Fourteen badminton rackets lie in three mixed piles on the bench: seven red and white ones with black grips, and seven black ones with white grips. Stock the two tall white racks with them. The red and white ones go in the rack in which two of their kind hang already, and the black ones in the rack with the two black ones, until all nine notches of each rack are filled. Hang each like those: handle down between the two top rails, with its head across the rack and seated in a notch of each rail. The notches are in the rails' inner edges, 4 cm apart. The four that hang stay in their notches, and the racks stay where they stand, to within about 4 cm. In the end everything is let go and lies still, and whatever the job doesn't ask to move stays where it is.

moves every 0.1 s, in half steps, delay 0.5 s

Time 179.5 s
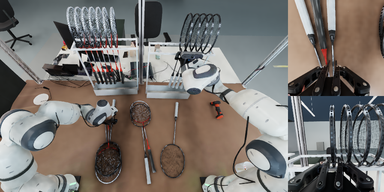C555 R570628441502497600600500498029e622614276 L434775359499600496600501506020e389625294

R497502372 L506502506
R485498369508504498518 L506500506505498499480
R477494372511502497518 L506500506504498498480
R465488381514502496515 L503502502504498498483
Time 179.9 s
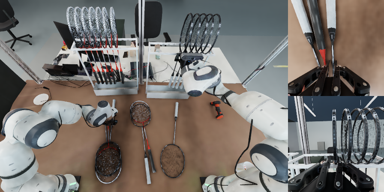C555 R568628435500498600600501500028e624612272 L433779359499600495600502506020e389626296

R460486389515502497505 L503502499503500499492
R453482397520502498500 L502476497503500499492
R450480402520500498500 L500450496500500500492
R448478406520500498500 L503400495
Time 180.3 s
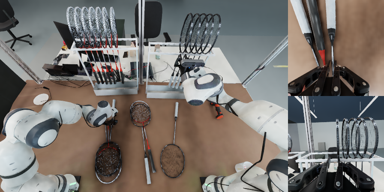C555 R565627421499496600600501501036e628609261 L433779360499600496600501506013e390627297

R450476407522500499500 L505354491498498499492
R452474406522500499500 L519314483494494494492
R455474405520498498500 L526292478491490492492
R459472403521498496500 L542290471486488488492
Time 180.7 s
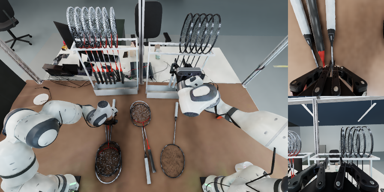C555 R556623406498488599600500502047e631608253 L434779361500600497600500506009e389626296

R464470401521498496500 L554296466482486483492
R468468399521498496500 L564306468479486476492
R471468398519498495500 L571314472476486473492
R473468397518498492500 L571316481473488466492
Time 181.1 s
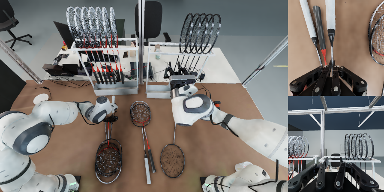C555 R545619394497479598600499503047e631608249 L437763362501600498600499510009e387621288

R476466397519498490500 L570316490470490460492
R480466394520500489500 L568314502469492450492
R482466395519500488500 L566310510468496443492
R483470393518498489500 L562308517468498438492
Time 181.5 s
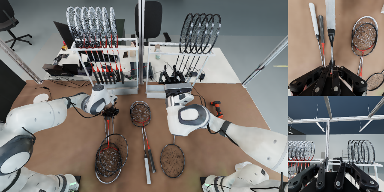C555 R537614381494470595600497506047e632608246 L445734361510599493598492520009e383613275

R485470393518496489500 L559306522469502434492
R488472392517496491500 L560306528470502432492
R491474391517494491500 L563306531471504430492
R492478389517492491500 L568308534472502429492
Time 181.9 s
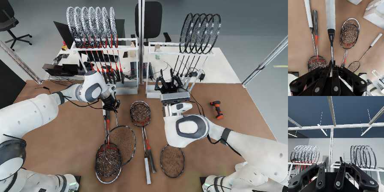C555 R530608367490462592599495509047e635608241 L456708361530594483592476532009e381612271

R495480389515492490500 L572306534472500429492
R496482390514490492500 L580308530473496430492
R499482389513488494500 L587308525472490431492
R493478395513486494500 L600310518472482436492
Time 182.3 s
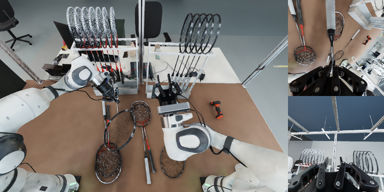C555 R524603352484456588599492513047e638609236 L463681365558577473579456542009e379612273

R489474402513484494500 L609314511474476441492
R479464440511486493500 L621322509474466448492
R471456474508488493500 L630330505474460453492
R473458507506492494500 L632348495474456460492
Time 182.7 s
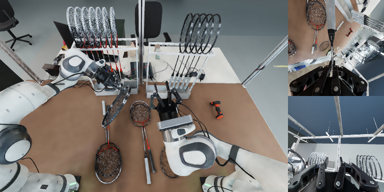C555 R520599336477451584597489520047e643610231 L473656372581550470558439554009e378614279

R471462530503496495500 L629364484475454467492
R475474539 L601396477479460476492
R474482541 L575422474484468484492
R479492529 L535450479490480490492
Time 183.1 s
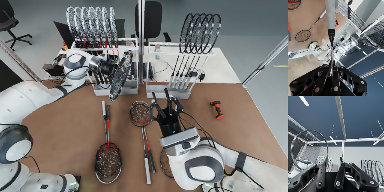C555 R517593323470447579595487528047e648611228 L489632377596521479529435570009e379615280

R484498521 L511468485495490493492
R489502512 L495478488499496495492
R492504509 L493482489
R495504509 L495480485
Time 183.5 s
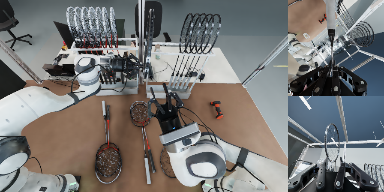C555 R514587324467445577594486530047e647611229 L509615378600504500502442581008e383613275

R495502509 L495478485
R496502507 L496480484
R497500505 L496486486
L498494487
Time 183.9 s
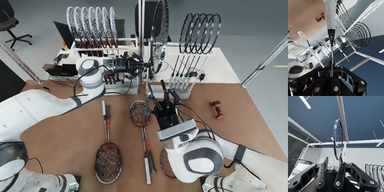C555 R513586327467445577594486530047e645610231 L512612378600503506496445583008e384613272

L500500493
L500502496
hold
hold
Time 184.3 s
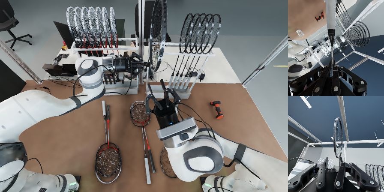C555 R512586328467446577594485530047e645610231 L512610377600501507495445584008e384612271

hold
hold
hold
hold
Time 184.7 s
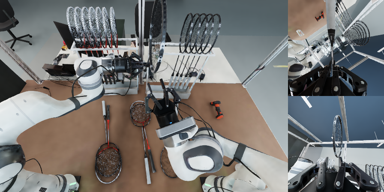C555 R512586328466446577594484530047e644610231 L511609376600501507494445583008e384612270

hold
hold
R498494508499508506500
R497488514497516510500
